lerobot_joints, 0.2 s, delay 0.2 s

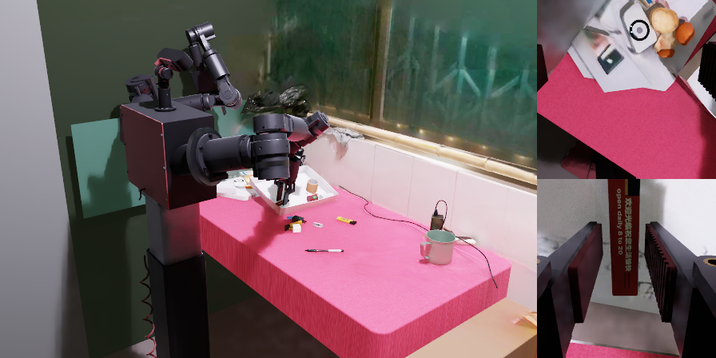R joints -8 101 61 -17 49 75 34, 496 133 40, 3 25 -97, 13 -96 -25, 27. L joints -21 100 -131 -109 111 142 40, 377 467 358, 30 3 -95, 62 -76 17, 86. Camera -724 -1443 861, 55 76 -34, 81 -59 0
{"right_j1.pos": -8.4, "right_j2.pos": 101.1, "right_j3.pos": 61.0, "right_j4.pos": -17.1, "right_j5.pos": 49.4, "right_j6.pos": 74.7, "right_j7.pos": 33.5, "right_grip.pos": 32, "left_j1.pos": -20.6, "left_j2.pos": 100.3, "left_j3.pos": -131.0, "left_j4.pos": -108.7, "left_j5.pos": 111.4, "left_j6.pos": 141.6, "left_j7.pos": 40.2, "left_grip.pos": 100}

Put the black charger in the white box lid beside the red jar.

{"right_j1.pos": -9.0, "right_j2.pos": 99.1, "right_j3.pos": 59.9, "right_j4.pos": -22.4, "right_j5.pos": 50.5, "right_j6.pos": 78.2, "right_j7.pos": 35.8, "right_grip.pos": 55, "left_j1.pos": -20.6, "left_j2.pos": 99.8, "left_j3.pos": -131.2, "left_j4.pos": -108.7, "left_j5.pos": 111.3, "left_j6.pos": 141.4, "left_j7.pos": 40.7, "left_grip.pos": 100}
